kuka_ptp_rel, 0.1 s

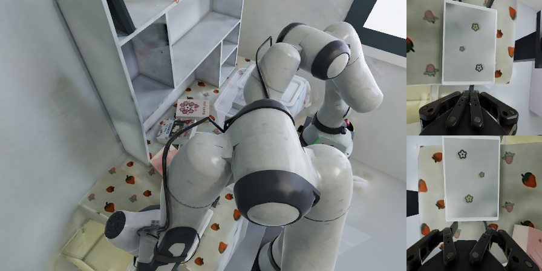R joints 43 38 13 -109 -8 149 -29, 342 237 22, -2 9 -100, 100 -1 -2, 70. L joints 1 16 22 -144 -9 141 120, 346 462 25, -28 -13 -95, -96 -2 29, 0. Camera 153 578 989, 28 -53 -80, -89 -46 0

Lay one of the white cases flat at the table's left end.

R: PTP_REL {A1 -0.14, A2 0.04, A3 0.16, A4 -0.17, A5 -0.16, A6 0.23, A7 -0.37}
R: GRIP(69.8)
L: PTP_REL {A1 0.07, A2 0.18, A3 -0.06, A4 0.16, A5 -0.08, A6 0.00, A7 0.08}
